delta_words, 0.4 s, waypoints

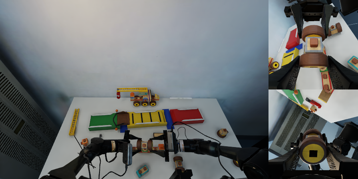R 83 693 280, -97 22 12, 1 50 -87, 51. L 15 709 290, 88 42 21, -3 50 -87, 51. Camera 872, -1 72 70, 100 1 0

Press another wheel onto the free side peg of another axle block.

R right 8 up 13 near 13 cw 3 tipright 3 close 42 L right 8 up 11 near 10 cw 3 tipright 3 close 40
